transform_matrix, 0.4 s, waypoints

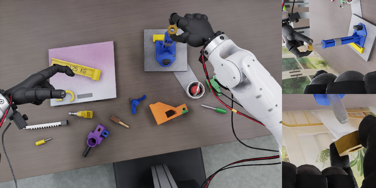R 601 -88 263, 12 86 -49, -99 15 2, 26, tips 11 -123 195, 13 -164 191, -3 -123 118, 10 -123 107, 23 -120 99. L 450 239 387, -28 -96 -6, 66 -15 -74, 74, tips -50 97 200, -42 187 201, -27 122 116, -12 121 111, 6 120 104. Camera 347 50 1167, 8 -1 -100, -16 -99 0
right matrix: -0.088 -0.989 0.118 0.601 -0.481 0.146 0.865 -0.088 -0.872 0.020 -0.488 0.263; gripper: 0.026; thumb: 0.011 -0.123 0.195; index: 0.013 -0.164 0.191; middle: -0.003 -0.123 0.118; ring: 0.010 -0.123 0.107; little: 0.023 -0.120 0.099
left matrix: -0.694 0.661 -0.285 0.450 0.252 -0.147 -0.956 0.239 -0.674 -0.736 -0.065 0.387; gripper: 0.074; thumb: -0.050 0.097 0.200; index: -0.042 0.187 0.201; middle: -0.027 0.122 0.116; ring: -0.012 0.121 0.111; little: 0.006 0.120 0.104

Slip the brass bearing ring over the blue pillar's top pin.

right matrix: -0.080 -0.991 0.107 0.601 -0.495 0.133 0.859 -0.087 -0.865 0.016 -0.501 0.260; gripper: 0.000; little: 0.024 -0.120 0.099
left matrix: -0.690 0.665 -0.286 0.450 0.254 -0.147 -0.956 0.239 -0.678 -0.732 -0.067 0.387; gripper: 0.075; thumb: -0.049 0.098 0.200; index: -0.040 0.185 0.201
